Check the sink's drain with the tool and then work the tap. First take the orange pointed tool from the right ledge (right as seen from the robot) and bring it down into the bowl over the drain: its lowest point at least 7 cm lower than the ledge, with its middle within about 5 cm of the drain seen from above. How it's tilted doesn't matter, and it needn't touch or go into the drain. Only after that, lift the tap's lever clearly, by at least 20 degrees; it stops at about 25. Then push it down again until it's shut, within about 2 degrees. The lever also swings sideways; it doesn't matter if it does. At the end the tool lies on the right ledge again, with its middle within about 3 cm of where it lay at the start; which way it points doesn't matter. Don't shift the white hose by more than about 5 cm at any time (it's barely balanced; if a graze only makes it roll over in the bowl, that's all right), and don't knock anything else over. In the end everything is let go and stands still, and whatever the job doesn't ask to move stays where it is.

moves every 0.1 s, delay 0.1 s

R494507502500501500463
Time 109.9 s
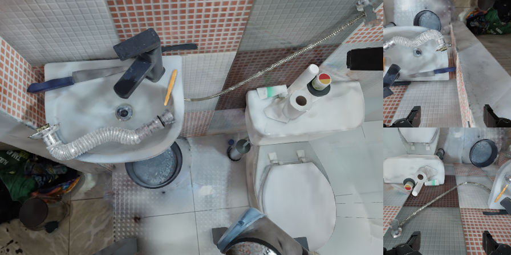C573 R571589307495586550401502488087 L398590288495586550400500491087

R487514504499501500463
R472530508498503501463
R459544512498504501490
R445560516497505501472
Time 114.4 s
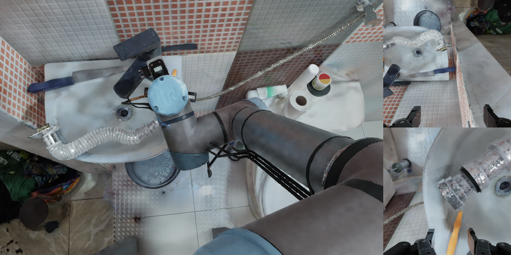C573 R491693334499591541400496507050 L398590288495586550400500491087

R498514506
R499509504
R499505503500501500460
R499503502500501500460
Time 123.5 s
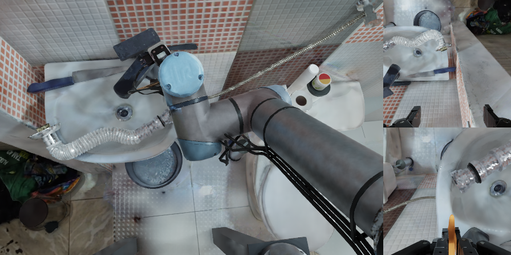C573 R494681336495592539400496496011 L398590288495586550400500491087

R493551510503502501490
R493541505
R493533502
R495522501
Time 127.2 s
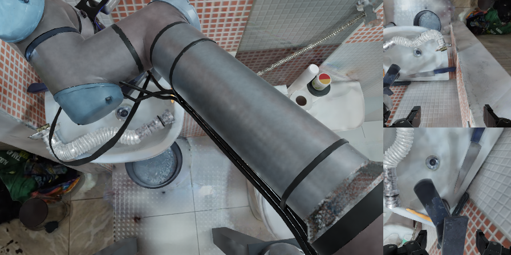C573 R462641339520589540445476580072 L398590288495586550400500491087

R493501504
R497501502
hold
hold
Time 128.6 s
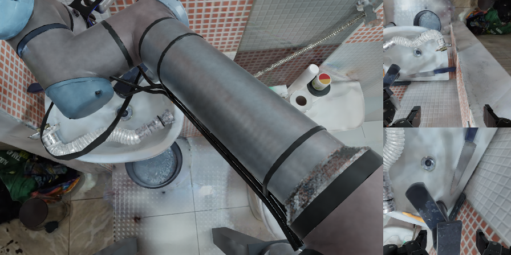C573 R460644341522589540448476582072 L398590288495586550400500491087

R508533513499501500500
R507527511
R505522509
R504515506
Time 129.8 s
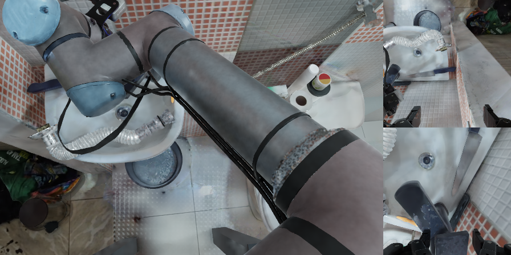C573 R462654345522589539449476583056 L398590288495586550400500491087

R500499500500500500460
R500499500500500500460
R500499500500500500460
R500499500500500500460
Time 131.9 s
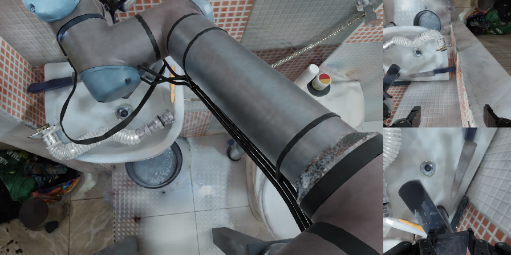C573 R464650346510594532451477584047 L398590288495586550400500491087

R507490505496500508490
R505493504498500506490
R504495504499500504490
R502497502
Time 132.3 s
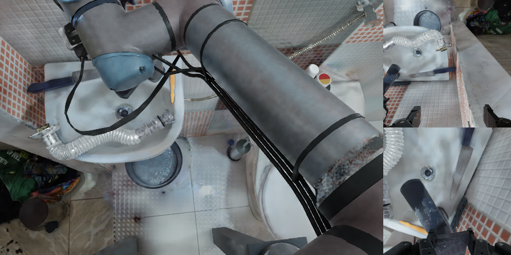C573 R465648347504596529452477585047 L398590288495586550400500491087

R500499502501500500490
hold
hold
hold
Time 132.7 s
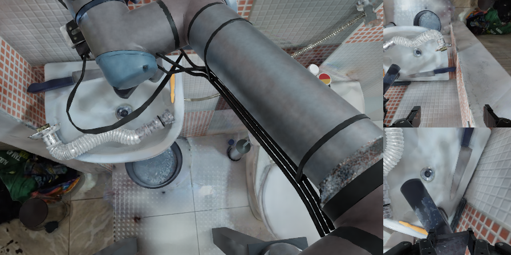C573 R466648347504596529452476585047 L398590288495586550400500491087

hold
hold
hold
hold
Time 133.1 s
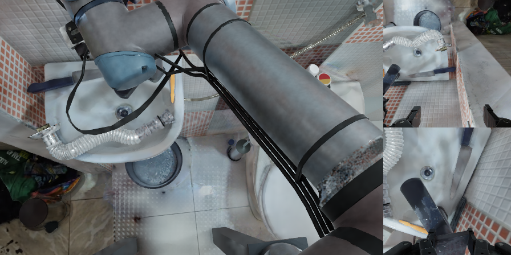C573 R466648347505596529452476585047 L398590288495586550400500491087

hold
R498502500501500498490
R496504499502500497490
R494507498504500494490
R492510497505500492490
R491513496506501490490
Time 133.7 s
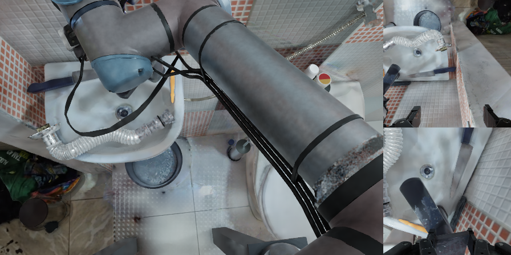C573 R465648347508595531452476584047 L398590288495586550400500491087

R491515496507501489490
R491515496506501489490
R492515496506500490490
R494514496505500491490
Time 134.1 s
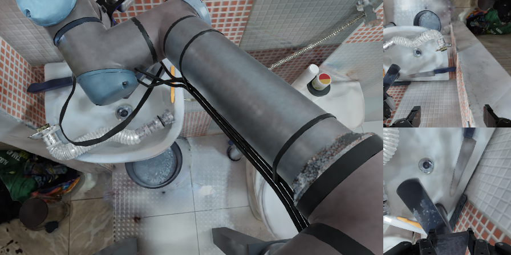C573 R463651346517591537450476583047 L398590288495586550400500491087

R495513497504500492490
R496511497503500494490
R497510497502500495490
R497508498501500497490
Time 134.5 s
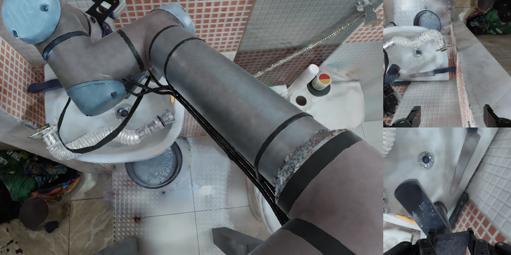C573 R462653346522589540449475582047 L398590288495586550400500491087

R498506498
R499505498
R499504498
R499503498
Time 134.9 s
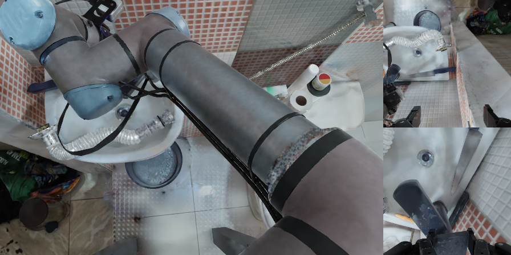C573 R462654346524588541448476582047 L398590288495586550400500491087

R499503498
R499503498
R499503498
R499503498499500500525
R499503498499500500525
R499503498499500500525
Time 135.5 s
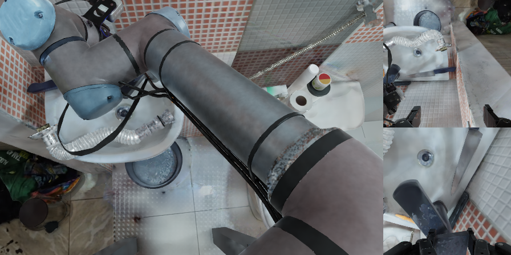C573 R462654346524588541448476582047 L398590288495586550400500491087

R499503498499500500525
R499503498499500500524
R500502499500500500510
hold
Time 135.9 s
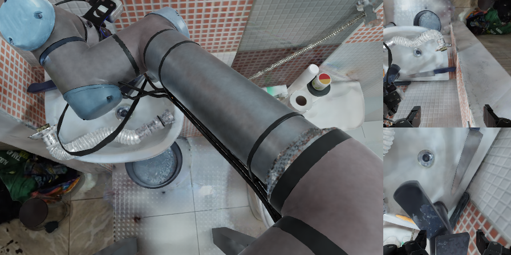C573 R462655345524588541448476582072 L398590288495586550400500491087

hold
R498494496
R496486493
R496469487
R496451483
R500443484
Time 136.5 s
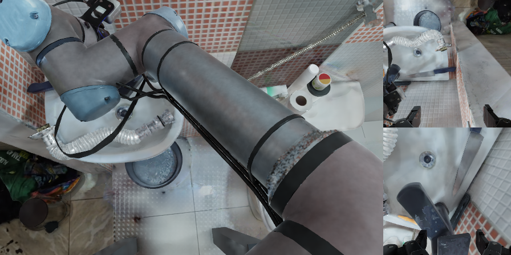C573 R461652343524588540448476582072 L398590288495586550400500491087

R505440485
R508449489
R509458492
R507470495
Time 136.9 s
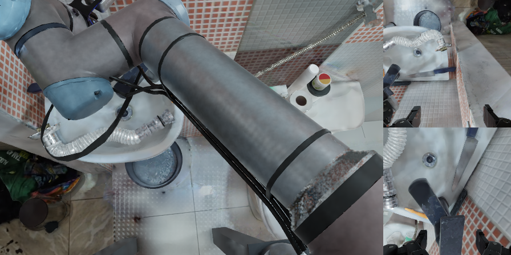C573 R461640340524588541448476582072 L398590288495586550400500491087

R505480498
R504488500
R502492500
R502495501
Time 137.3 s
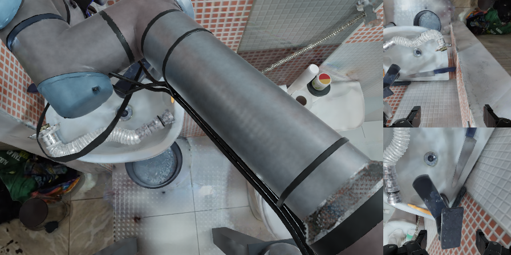C573 R463635339524588541448476582072 L398590288495586550400500491087

R501496501
R501497501
hold
hold
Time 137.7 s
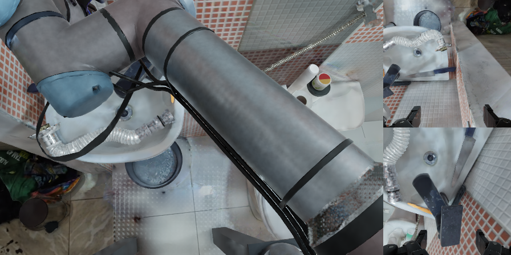C573 R463634339524588541448476582072 L398590288495586550400500491087

hold
hold
hold
hold
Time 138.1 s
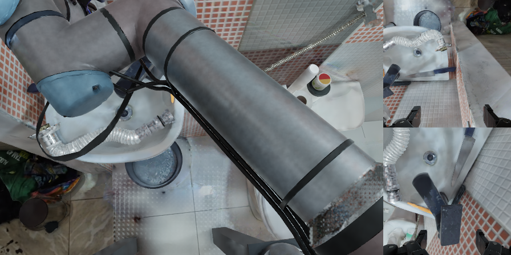C573 R463633339524588541448476582072 L398590288495586550400500491087

hold
hold
hold
hold
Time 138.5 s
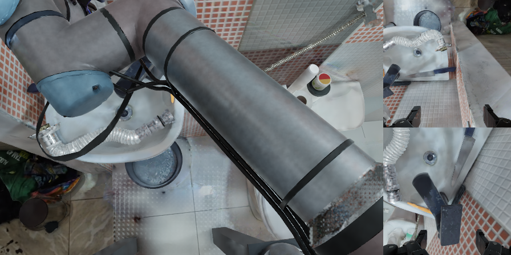C573 R463633339524588541448476582072 L398590288495586550400500491087

hold
hold
hold
hold
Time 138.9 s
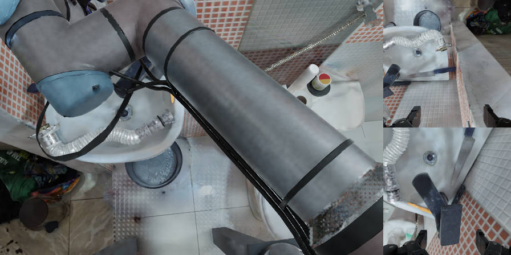C573 R463634339524588541448476582072 L398590288495586550400500491087

done
